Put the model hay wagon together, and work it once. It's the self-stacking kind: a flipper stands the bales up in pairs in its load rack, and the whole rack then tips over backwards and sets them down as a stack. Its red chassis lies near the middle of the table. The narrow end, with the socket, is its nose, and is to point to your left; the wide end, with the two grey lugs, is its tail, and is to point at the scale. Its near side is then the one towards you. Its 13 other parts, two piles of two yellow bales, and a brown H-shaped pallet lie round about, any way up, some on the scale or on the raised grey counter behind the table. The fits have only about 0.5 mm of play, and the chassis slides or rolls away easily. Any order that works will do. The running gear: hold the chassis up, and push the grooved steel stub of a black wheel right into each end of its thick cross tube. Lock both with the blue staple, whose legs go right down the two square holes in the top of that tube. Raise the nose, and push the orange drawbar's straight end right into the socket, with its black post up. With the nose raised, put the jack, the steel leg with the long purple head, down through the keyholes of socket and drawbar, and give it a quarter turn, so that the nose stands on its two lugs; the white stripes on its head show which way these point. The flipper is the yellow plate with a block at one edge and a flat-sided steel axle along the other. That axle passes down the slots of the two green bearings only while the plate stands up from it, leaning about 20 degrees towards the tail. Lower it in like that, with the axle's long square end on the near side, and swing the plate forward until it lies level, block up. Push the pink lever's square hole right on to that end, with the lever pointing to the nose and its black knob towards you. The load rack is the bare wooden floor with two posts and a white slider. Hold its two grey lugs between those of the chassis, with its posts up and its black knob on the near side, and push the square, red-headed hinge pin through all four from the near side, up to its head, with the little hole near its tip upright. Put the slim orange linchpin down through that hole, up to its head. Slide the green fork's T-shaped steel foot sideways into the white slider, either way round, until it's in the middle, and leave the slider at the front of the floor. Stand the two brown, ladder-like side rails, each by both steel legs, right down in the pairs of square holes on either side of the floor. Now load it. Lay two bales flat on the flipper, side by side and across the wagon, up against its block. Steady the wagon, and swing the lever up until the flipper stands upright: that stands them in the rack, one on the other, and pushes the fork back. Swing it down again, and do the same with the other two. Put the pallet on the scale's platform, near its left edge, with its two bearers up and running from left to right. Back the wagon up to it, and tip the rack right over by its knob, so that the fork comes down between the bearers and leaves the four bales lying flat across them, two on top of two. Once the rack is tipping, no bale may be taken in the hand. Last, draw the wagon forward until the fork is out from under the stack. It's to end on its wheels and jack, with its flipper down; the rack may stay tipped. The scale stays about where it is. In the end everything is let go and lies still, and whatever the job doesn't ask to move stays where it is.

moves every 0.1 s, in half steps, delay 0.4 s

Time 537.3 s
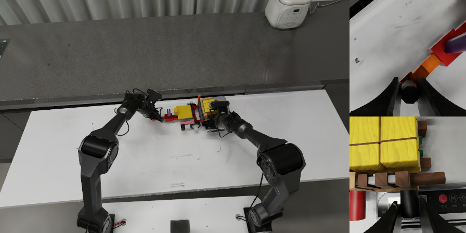C558 R544720381491587548599503513018 L471717390521593530580501440016

R500502500
hold
R500502500500500500514
R500502500500500500511
R500502500500500500508
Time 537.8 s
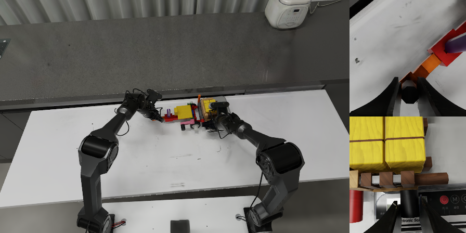C558 R544721382491587549599503513018 L471717390521593530580501440016

hold
hold
hold
hold
hold
hold
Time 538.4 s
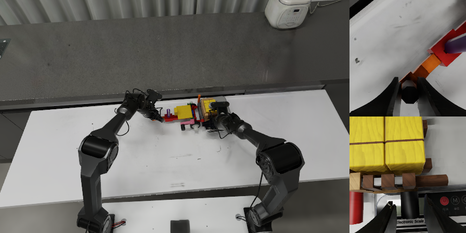C558 R544721382491586549599503513028 L471717390521593530580501440016

hold
R500484492
R501466488
R501448480
R501434478
R503418470500504506500
R506408464499506512500
R510394448501510524500
R517386439500512534500
R517384431504512542500
R512392424504510546500
